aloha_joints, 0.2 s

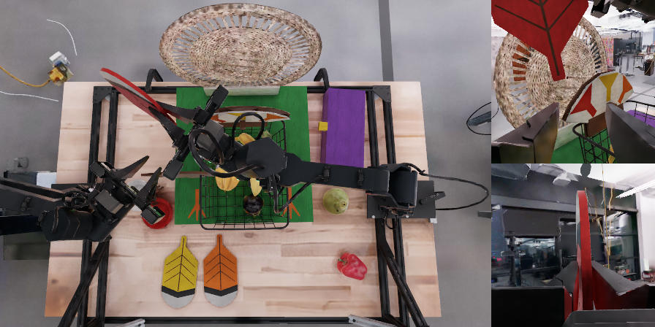R joints -8 119 110 31 21 -6, 152 141 467, 49 80 34, 86 -51 -4, 6. L joints -20 48 22 46 -67 20, 74 196 316, 74 -66 12, -66 -75 -5, 32. Camera -2 -3 920, 13 -1 -99, 0 -100 1
[-0.343, 0.844, 0.375, 0.797, -1.169, 0.344, 0.40, -0.146, 2.077, 1.917, 0.546, 0.374, -0.109, 0.07]

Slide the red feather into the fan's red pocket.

[-0.387, 0.702, 0.373, 0.499, -1.095, 0.304, 0.41, -0.146, 2.077, 1.917, 0.546, 0.374, -0.109, 0.00]
